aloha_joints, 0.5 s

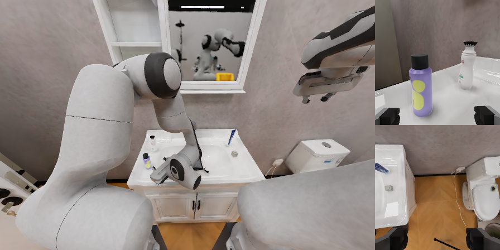R joints 2 -22 -38 -125 -21 115 22, 366 -558 429, 9 -17 -98, -9 -98 16, 60. L joints -13 36 -19 -149 99 93 -136, 359 183 26, 60 76 -26, 78 -62 -1, 77. Camera -98 25 612, 83 -3 -55, -3 -100 0
[-0.225, 0.624, -0.339, -2.607, 1.732, 1.625, -2.371, 0.99, 0.037, -0.392, -0.666, -2.177, -0.359, 2.014, 0.383, 0.77]

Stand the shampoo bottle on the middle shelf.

[-0.199, 0.566, -0.343, -2.664, 1.686, 1.630, -2.378, 0.99, 0.037, -0.392, -0.666, -2.177, -0.359, 2.014, 0.383, 0.77]
